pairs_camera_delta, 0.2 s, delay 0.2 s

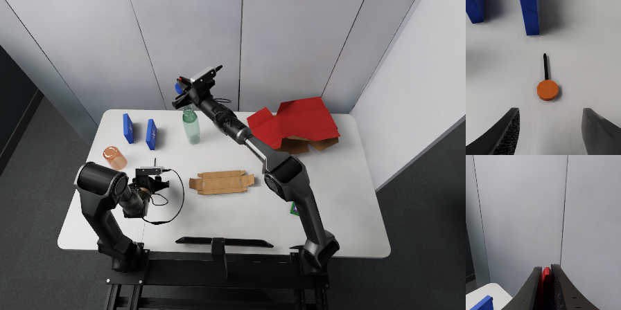R -175 -250 880, -67 -65 36, 74 -58 34, 5. L -326 86 1032, -8 -38 92, 100 -8 5, 48. Camera 978, 0 -51 -86

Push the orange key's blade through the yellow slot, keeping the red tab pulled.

R: position x=+0 y=+0 z=+0 grip=-5 | L: position x=-4 y=-13 z=+27 rotation rx=-0.2 ry=-0.2 rz=-0.3 grip=+1
